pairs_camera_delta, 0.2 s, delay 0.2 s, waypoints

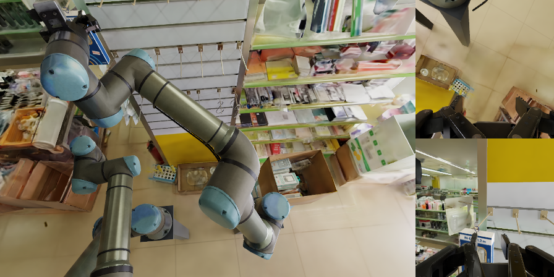R -374 -335 550, -34 -75 57, 94 -31 16, 42. L -482 176 966, -13 49 86, -87 36 -34, 87. Camera 2245, -2 -47 -88

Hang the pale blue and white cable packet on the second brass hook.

R: position x=+104 y=+80 z=+63 rotation rx=-8.9 ry=+6.0 rz=+2.0 grip=+1 | L: position x=+0 y=+0 z=+0 rotation rx=-0.2 ry=+0.1 rz=-0.2
